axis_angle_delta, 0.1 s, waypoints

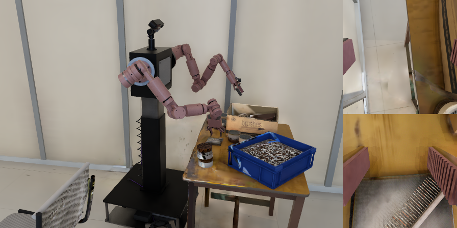R 440 28 24, 2 54 -84, 100 -2 1, 55. L 551 442 199, 58 0 -82, -1 -100 0, 81. Base. Camera 749 -1851 856, -30 89 -34, 95 32 0

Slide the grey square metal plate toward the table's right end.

right position: -0.2 0.0 -0.8; rotation: -0.58 0.58 -0.58 0.5; gripper: 5.6
left position: 0.0 0.0 0.0; rotation: 0.66 0.58 0.48 0.5
base: 0.0 0.0 0.0
